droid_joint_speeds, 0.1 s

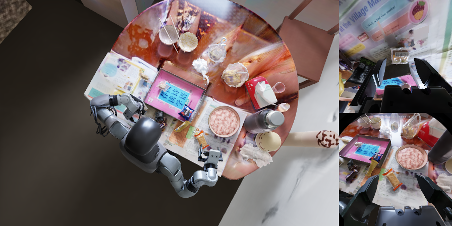R joints 11 -37 -66 -49 15 74 85, 171 -271 174, 71 36 -60, 41 -91 -6, 82. L joints -23 75 -26 -37 49 -58 -67, 155 161 30, 16 -6 -98, 34 94 0, 61. Camera 87 -80 1320, 10 7 -99, 56 -83 0

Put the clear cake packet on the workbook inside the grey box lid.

[0.00, 0.00, 0.00, 0.00, 0.00, 0.00, 0.00, 0.00, -0.04, -0.16, -0.13, 0.12, 0.14, -0.01, -0.04, 0.36]
